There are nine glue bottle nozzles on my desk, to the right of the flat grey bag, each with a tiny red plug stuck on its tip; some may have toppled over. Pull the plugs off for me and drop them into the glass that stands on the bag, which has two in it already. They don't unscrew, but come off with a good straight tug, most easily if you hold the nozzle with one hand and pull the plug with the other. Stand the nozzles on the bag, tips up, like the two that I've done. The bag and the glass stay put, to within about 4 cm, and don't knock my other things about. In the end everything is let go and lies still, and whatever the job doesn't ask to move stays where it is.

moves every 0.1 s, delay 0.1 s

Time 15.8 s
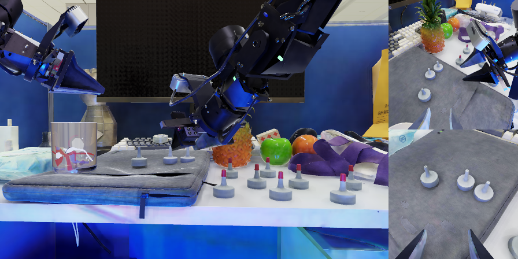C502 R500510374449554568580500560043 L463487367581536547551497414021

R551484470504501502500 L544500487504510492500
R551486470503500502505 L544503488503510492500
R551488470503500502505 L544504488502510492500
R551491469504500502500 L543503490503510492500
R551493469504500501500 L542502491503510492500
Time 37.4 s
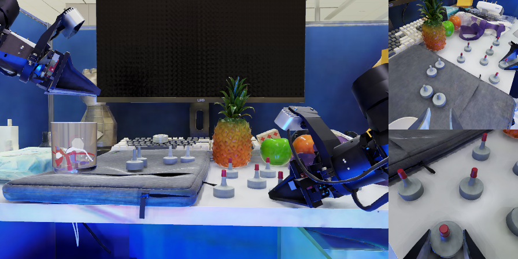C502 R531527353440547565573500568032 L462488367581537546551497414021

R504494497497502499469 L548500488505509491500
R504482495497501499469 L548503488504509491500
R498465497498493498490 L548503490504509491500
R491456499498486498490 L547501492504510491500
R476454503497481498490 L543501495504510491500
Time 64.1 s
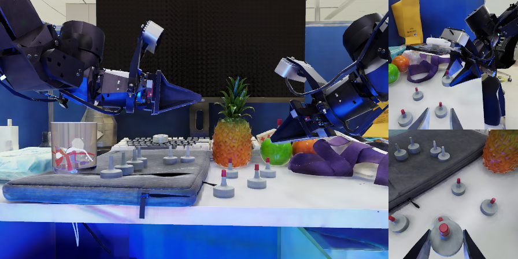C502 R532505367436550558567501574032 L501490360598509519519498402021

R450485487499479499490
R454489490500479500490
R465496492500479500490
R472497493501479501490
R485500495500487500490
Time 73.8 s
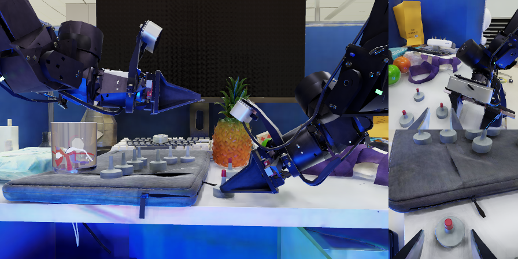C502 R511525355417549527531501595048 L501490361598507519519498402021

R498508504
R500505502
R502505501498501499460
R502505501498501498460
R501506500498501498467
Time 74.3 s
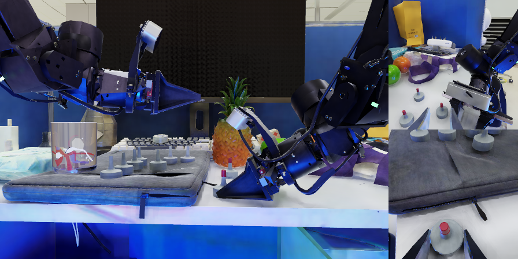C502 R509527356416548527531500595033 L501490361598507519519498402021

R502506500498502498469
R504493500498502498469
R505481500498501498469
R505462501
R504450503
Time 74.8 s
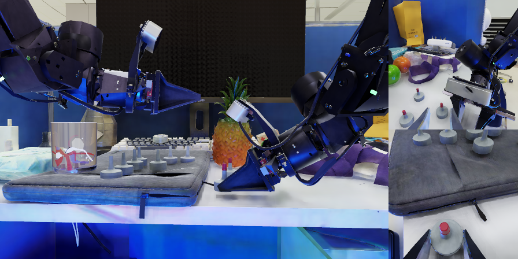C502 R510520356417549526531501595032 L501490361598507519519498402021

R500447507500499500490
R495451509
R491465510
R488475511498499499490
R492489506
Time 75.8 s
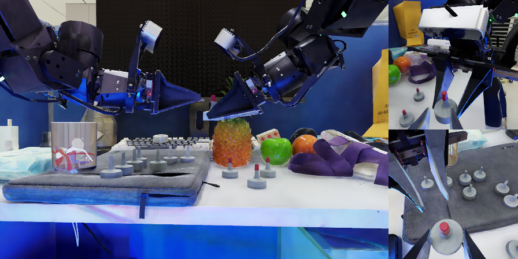C502 R506498361416549524528501596032 L501490361598507519519498402021

R502501502
R502501502
R502501502
R502501502
R501501502
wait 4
L507501501
L514501502
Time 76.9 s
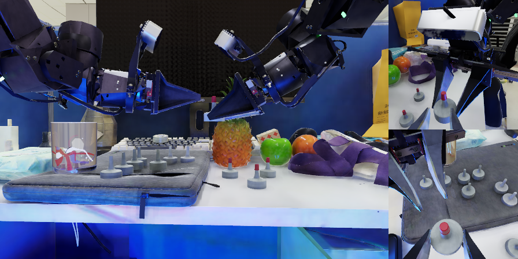C502 R506498362417550525529501596032 L501490361598507519519498402021

L518502503
L517504504
L513504505
L510503505
L505503504
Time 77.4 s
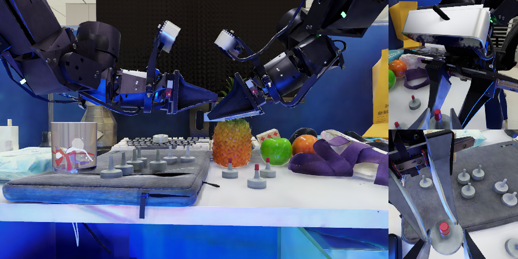C502 R506498362417550525529501596032 L508490361598507518518499402021

L502504503
L501504503499499501478
L501503503499499501478
L502503502499499501491
L502503501499500501493
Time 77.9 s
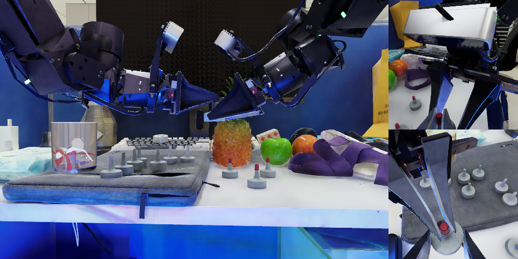C502 R506498362417550525529501596032 L508490362598507519519499402007

R500504500 L502499501499500501493
R500508500 L502494501499500500493
R500512499 L502489500
R500515499 L502483500
R501518499 L502479500
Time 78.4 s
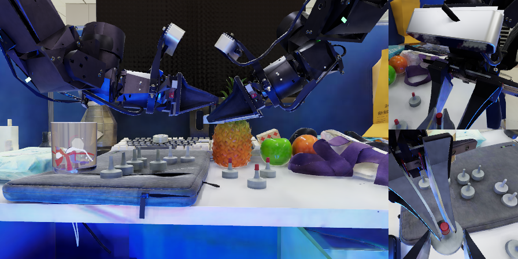C502 R506499362416547525528500596032 L508491362597511520521495402007

R503521499 L503475499504501498493
R504522498498502500490 L498473497506502498493
R505523498498502502490 L493471496507502497493
R499518500498504501490 L482476496505499499493
R491500504501504501490 L472496499499493505493
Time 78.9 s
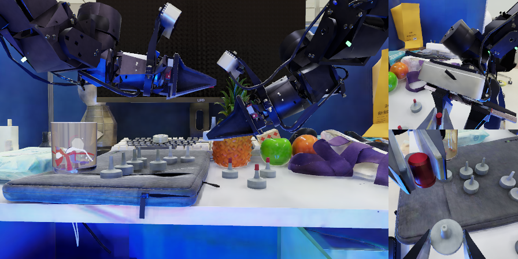C502 R506506362415546525529502596032 L506483361598509520520498402007

R482496507501509500490 L461504502496491508493
R477499506499514498490 L454505506497490508493
R472501509499517498490 L446508511497490508493
R469501512499518498490 L443510514496491508493
R467507513500518499490 L442511515496491508493
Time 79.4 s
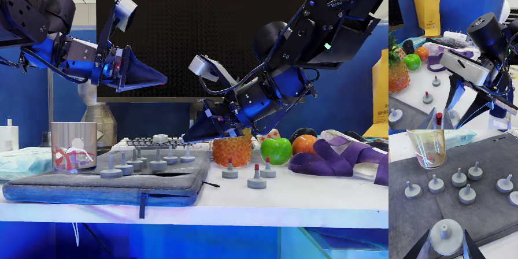C502 R496507364422548539545501589032 L484483364592520533535496406007

R466515514500518499490 L443511516496492508493
R474520512500518499490 L445511517497492507493
R481521511500519500490 L447512517497493507493
R490519509501516501490 L454515515496493507493
R496517508501514501490 L460518513496493507493
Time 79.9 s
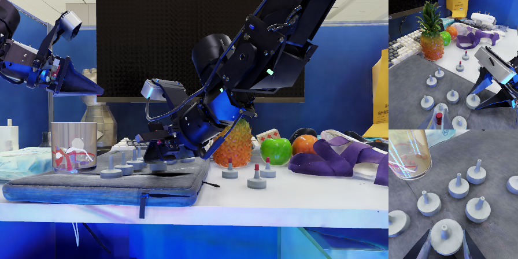C502 R481517368436551557567500575032 L456487373583532546550497413007

R499512506502508501490 L472520509496492507493
R501510504501504500490 L480521507496491507493
R501505501 L491515504497494505493
R502504500 L496509501498497502493
R502504499 L499505500
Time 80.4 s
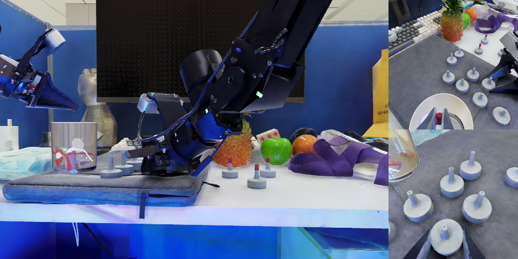C502 R481520370440549563573500569032 L446494376574541554560498420007

R502504499 L500503500
R502504499 L500502501
R502504499 L500503501
R502505499 L500503501
R502504499 L499503501
R502504499 L499503501
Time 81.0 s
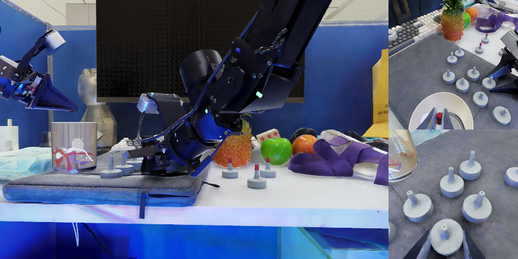C502 R481520370441549564573500568032 L446494376574541554560498420007

R502504499 L500503500
R502504499 L500503500
R502504499 L500503500
R502504499 L500503501
R502504499500501499514 L500503501499500501515
R502503499500501499513 L499502500500500501515
R502503499499500499510 L499502500499500500511
R500503497 L499502500
R504495494 L500493496
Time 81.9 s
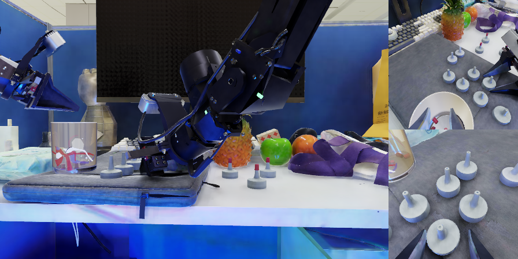C502 R481520370442549565574499567043 L445494376573541554560498420021

R508485490 L500483492
R518475488 L516479486500502500500
R524464490 L531480482501503499500
R538462494503500502500 L547492479501507495500
R547468493503500502500 L552498481502510492500
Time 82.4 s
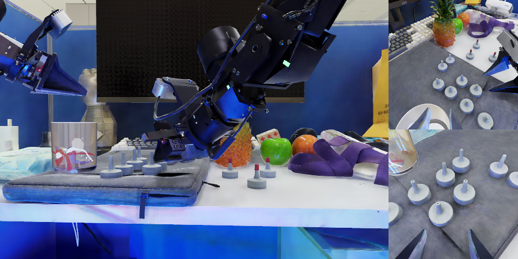C502 R492512364443552564574500567043 L456487369577539551556498417021

R554478496502499501505 L554502484503512491500
R555483498502498501505 L556501485505513490500
R554490500502498501500 L556504486504512490500
R553494500503498501500 L556504487504512490500
R543502503503497501500 L553502491504512490500
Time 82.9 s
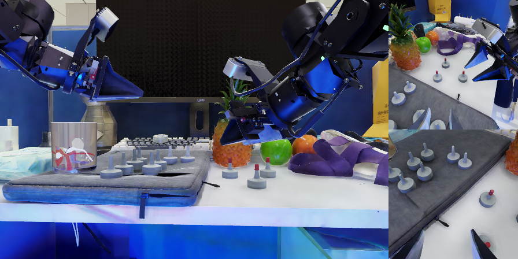C502 R521509363445553565576501565048 L483489362590524536538496407021

R534508506503497502500 L549502494504512490500
R516512508504497502500 L539500499505512490500
R503514508503497501500 L531498501506512489500
R496504506504497501500 L517498501504508493500
R495495504504497501500 L506498500501503497500
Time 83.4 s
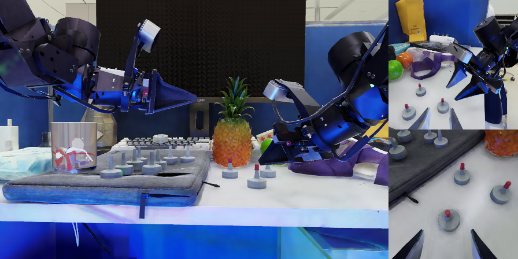C502 R531517365444553564576502565048 L499491360597510521521498402021

R496490504505498501500 L502497501
R496491503504498501500
R497492503503498501500
R497493502503498501500
R497493502503498501500
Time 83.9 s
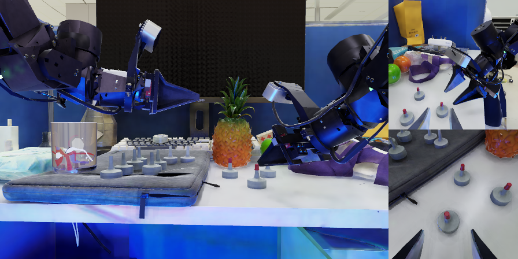C502 R531517365444552565576501565048 L500490361598508520520498402021

R496493502503498501500
R497493502503498501500
R497493502503498501500
R497493502503498501500
R497493502503498501500
R497493502503498501500
R497494502
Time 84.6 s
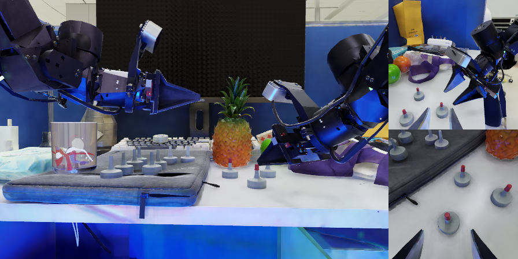C502 R530516366443551565575501566048 L500490361598508519520498402021

R498496502
R499497501
R499497501
R499498501
R499498501
R500497501
R500498501
R499498501
R499498501
R499498501
R499498501
R496509505
R492520509
R492526509
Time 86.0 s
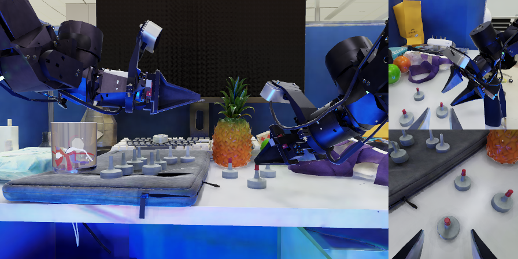C502 R528519367442550564574500567048 L500490361598508519520498402021

R494524509
R496517508
R498512506
R499505504
R501504501
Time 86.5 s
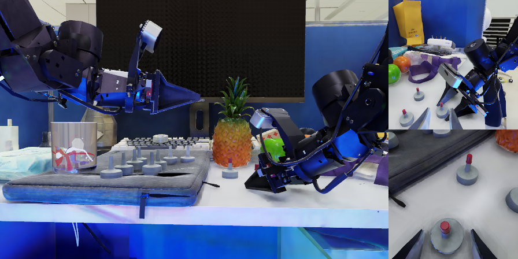C502 R526527370442549565574499567048 L500490361598508519520498402021

R502505500498501500460
R502505500498501500460
R502505499498502499467
R501505498498501499469
R503494498498502499469
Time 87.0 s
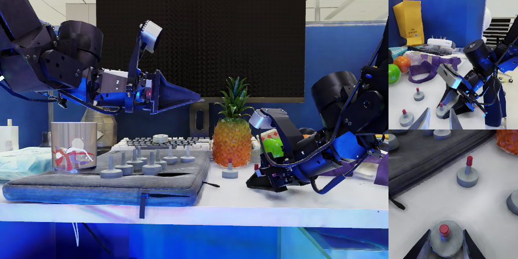C502 R526527371441548565574500567032 L500490361598508519520498402021

R504483496498502499469
R500467493498494499490
R496459491498485499490
R485455487498480499490
R476455482498479498490
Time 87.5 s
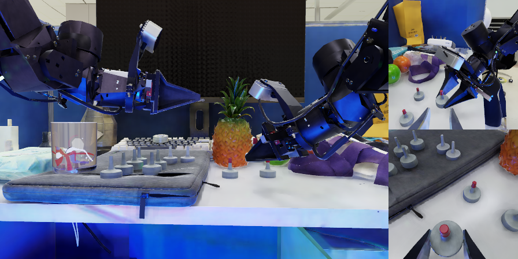C502 R524510369433549556564500577032 L500490361598508519520498402021

R467465480497478499490
R463475480498478500490
R469488483498479500490
R474494486498479500490
R486499490498487500490
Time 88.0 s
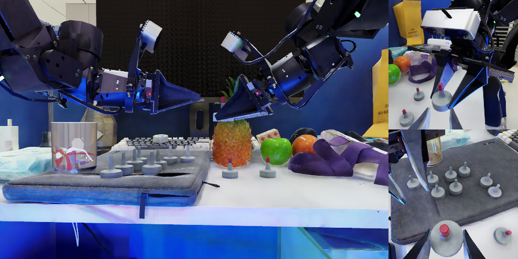C502 R508498364418549530534500594032 L500490361598508519520498402021

R495501493498494500490
R499501496
R500500497
R500500497
R500500498
